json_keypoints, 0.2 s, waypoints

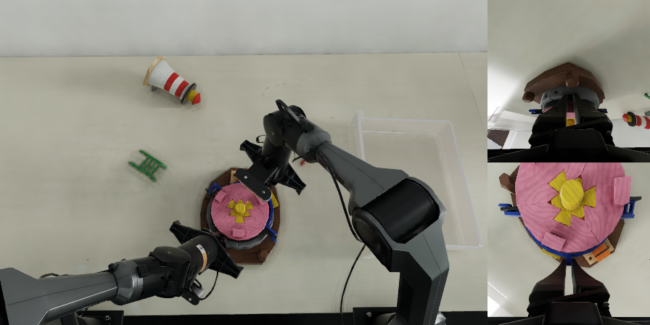R 317 -67 58, -9 9 -99, 66 75 0, 9. L 181 43 59, 41 -29 -86, 59 81 0, 9. Camera 9 -10 834, 42 -1 -91, -1 -100 0
{"right": {"points": [327.9, -77.6, 176.9, 307.1, -78.1, 57.8, 326.1, -56.7, 57.9]}, "left": {"points": [132.1, 77.9, 162.6, 189.8, 54.4, 59.0, 172.9, 31.0, 58.9]}}

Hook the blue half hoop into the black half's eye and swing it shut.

{"right": {"points": [327.9, -70.8, 176.8, 309.3, -69.4, 57.8, 321.9, -53.8, 57.7]}, "left": {"points": [132.2, 78.1, 162.5, 189.4, 54.3, 58.8, 172.9, 31.5, 58.7]}}
